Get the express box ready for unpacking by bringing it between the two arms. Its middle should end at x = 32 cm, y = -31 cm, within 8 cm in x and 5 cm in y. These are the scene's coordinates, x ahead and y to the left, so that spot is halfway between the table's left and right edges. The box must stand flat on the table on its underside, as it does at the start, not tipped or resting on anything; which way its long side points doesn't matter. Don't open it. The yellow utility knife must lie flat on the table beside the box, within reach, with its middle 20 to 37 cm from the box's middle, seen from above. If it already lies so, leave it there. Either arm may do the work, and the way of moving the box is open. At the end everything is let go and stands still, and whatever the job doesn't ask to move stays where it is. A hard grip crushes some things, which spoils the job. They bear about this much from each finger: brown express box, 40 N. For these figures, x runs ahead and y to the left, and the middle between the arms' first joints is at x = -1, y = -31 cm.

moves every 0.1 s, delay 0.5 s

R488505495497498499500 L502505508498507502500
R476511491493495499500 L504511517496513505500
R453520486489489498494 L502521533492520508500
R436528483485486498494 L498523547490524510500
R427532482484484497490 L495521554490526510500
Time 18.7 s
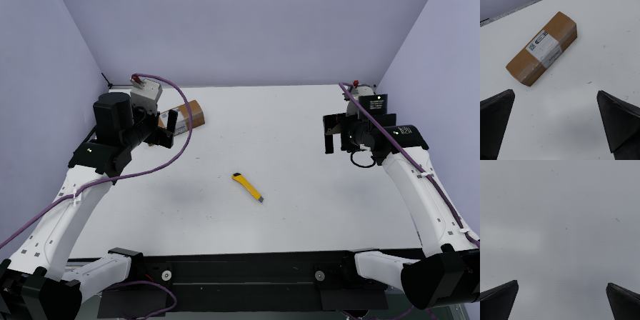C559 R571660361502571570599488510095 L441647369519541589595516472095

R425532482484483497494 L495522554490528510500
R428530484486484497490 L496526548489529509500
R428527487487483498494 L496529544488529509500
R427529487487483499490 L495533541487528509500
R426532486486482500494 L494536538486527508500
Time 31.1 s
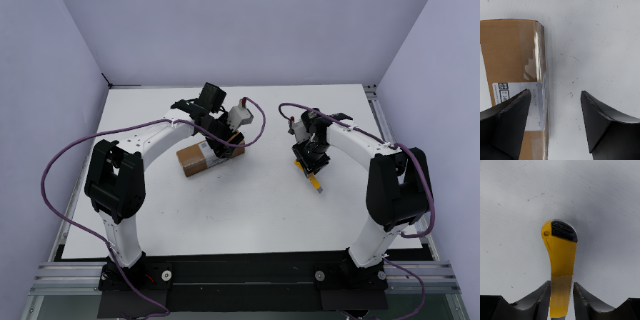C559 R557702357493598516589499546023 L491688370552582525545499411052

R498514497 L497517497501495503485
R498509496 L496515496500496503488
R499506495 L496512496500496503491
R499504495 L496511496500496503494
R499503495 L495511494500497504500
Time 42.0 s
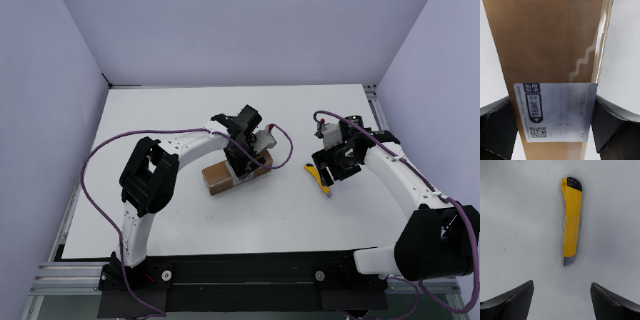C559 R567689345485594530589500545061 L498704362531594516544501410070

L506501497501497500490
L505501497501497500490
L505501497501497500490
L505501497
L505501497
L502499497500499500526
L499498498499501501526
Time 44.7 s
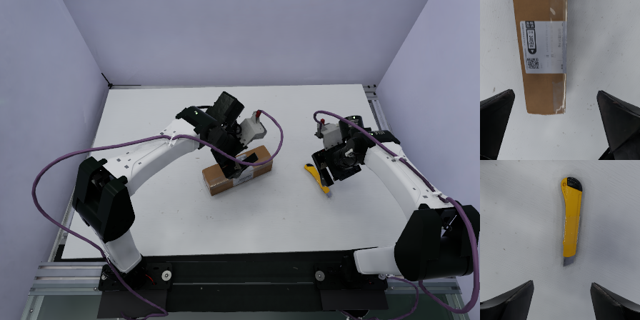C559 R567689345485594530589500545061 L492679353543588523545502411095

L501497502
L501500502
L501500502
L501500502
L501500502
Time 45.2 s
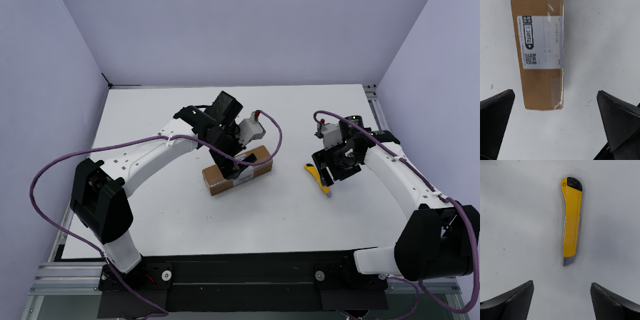C559 R567689345485594530589500545061 L491678352543588522545501411095

L501500502
L501500502
L501500502
L502500502
L502500501
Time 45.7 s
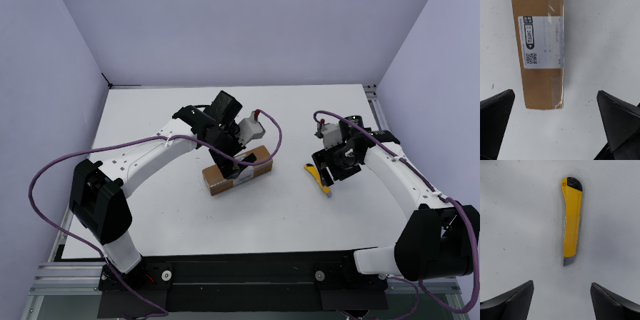C559 R567689345485594530589500545061 L491677352543587522545501410095

L502500501
L501500501
L501500501
hold
L501500501
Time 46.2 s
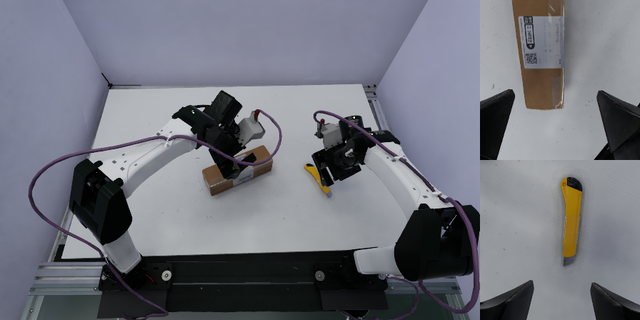C559 R567689345485594530589500545061 L491677352543587522544501410095

hold
hold
hold
hold
hold
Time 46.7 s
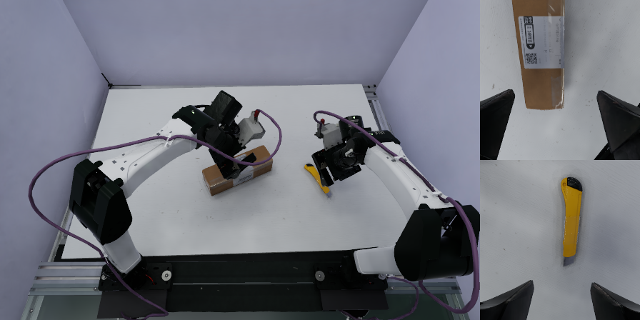C559 R567689345485594530589500545061 L491677352543587522544501410095

done
